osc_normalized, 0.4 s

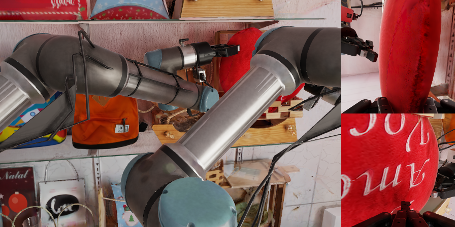R 536 -632 305, 69 62 37, -67 74 0, 0. L 590 -513 352, 20 -97 13, 98 20 -2, 44. Camera -362 -128 432, 94 -15 -30, -16 -99 0

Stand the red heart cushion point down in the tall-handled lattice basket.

[0.016, -0.019, -0.007, 0.000, 0.000, 0.000, 1.00, -0.030, 0.113, -0.016, 0.001, -0.001, 0.007, -0.43]
